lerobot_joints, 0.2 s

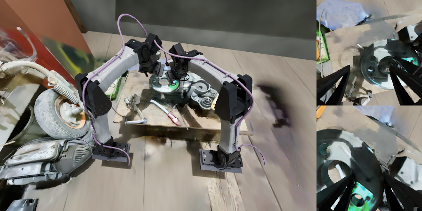R joints 33 120 109 -53 0 1, 427 -35 160, 37 23 -90, 52 -85 -1, 59. L joints -31 115 114 -65 -8 -17, 418 81 216, 43 -10 -90, -23 -97 0, 85. Camera -81 -17 720, 48 9 -87, 9 -99 -5
{"right_j1.pos": 32.9, "right_j2.pos": 119.6, "right_j3.pos": 108.7, "right_j4.pos": -53.2, "right_j5.pos": 0.2, "right_j6.pos": 1.2, "right_grip.pos": 66, "left_j1.pos": -31.5, "left_j2.pos": 114.5, "left_j3.pos": 114.2, "left_j4.pos": -64.9, "left_j5.pos": -7.9, "left_j6.pos": -16.6, "left_grip.pos": 95}

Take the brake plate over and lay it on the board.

{"right_j1.pos": 33.0, "right_j2.pos": 118.9, "right_j3.pos": 108.1, "right_j4.pos": -53.2, "right_j5.pos": 0.4, "right_j6.pos": 1.1, "right_grip.pos": 22, "left_j1.pos": -31.5, "left_j2.pos": 113.7, "left_j3.pos": 106.3, "left_j4.pos": -58.2, "left_j5.pos": -8.1, "left_j6.pos": -17.1, "left_grip.pos": 95}
